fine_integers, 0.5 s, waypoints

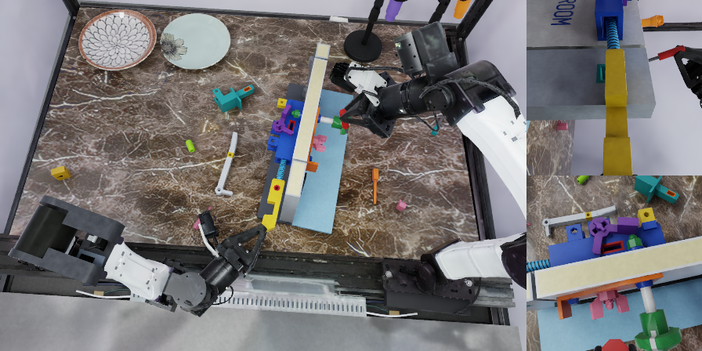R 255 -175 272, 20 59 -78, 94 -34 -2, 12. L 48 -23 150, 77 -64 1, -1 1 100, 16. Camera -156 -26 926, 39 1 -92, 6 -100 2
25474,-17490,27178,-21677,-15035,-7457,1221,4808,-2349,15023,14523,6845,6881,1567

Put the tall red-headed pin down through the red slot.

28269,-9162,28929,-17441,-14822,-10180,4,4812,-2331,15039,14522,6845,6881,0
